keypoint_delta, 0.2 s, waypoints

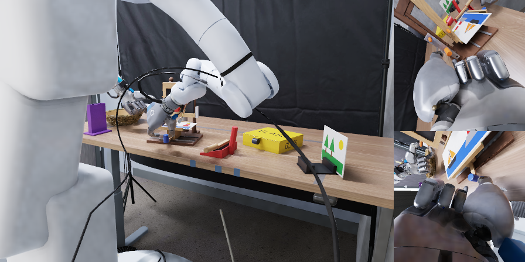R -123 277 1102, 20 64 74, 97 0 -26, 37, tips -49 -142 236, -45 -186 236, -20 -146 137, 1 -147 132, 19 -153 122. L -187 213 1373, 91 0 -42, 0 100 0, 38, tips -37 146 234, -35 192 234, -8 146 136, 12 148 131, 31 154 121. Camera 336, 0 23 97, 100 -1 0

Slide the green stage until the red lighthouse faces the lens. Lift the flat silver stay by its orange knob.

R503510514495500501504500499t500500500i500500500r500500500 L519504495498501496497492496t500500500i500500500m500500500r500500500
